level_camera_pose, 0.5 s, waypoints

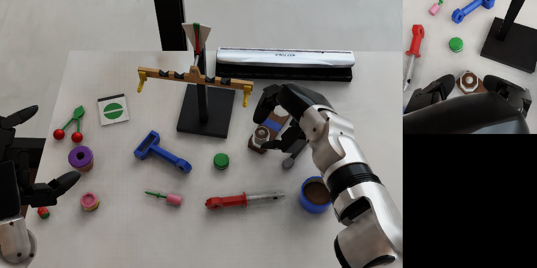R 79 673 390, -63 77 -12, -19 0 98, 40, tips -14 54 127, -15 102 124, -48 37 56. L -227 562 313, 80 4 60, -38 -73 56, 96, tips 34 31 120, 33 143 126, 51 43 48. Camera 708, -3 87 50, 100 4 0
R520668347437577488481500598040t500500500i500500500m500500500 L443641328580504560462427556096t500500500i500500500m500500500

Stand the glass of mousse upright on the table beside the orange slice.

R519669347437577487481500598037
